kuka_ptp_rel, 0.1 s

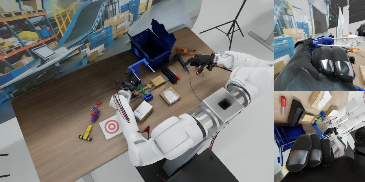R joints -131 -21 102 -100 -10 -49 -8, 307 -268 218, -24 90 -36, -96 -26 -3, 72, tips -44 -99 194, -36 -193 195, -19 -128 102, 4 -122 105, 16 -120 95. L joints 80 -73 -76 -85 -99 44 12, 518 43 230, 69 -50 53, 0 -73 -68, 18, tips -14 119 192, -17 153 194, -21 118 118, -1 114 120, 10 115 110. Camera -109 453 1187, 43 -31 -85, -58 -81 0

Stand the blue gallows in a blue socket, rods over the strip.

R: GRIP(70.9)
L: PTP_REL {A1 -0.22, A2 0.21, A3 0.49, A4 0.63, A5 0.08, A6 -0.30, A7 -0.68}
L: GRIP(0.0)
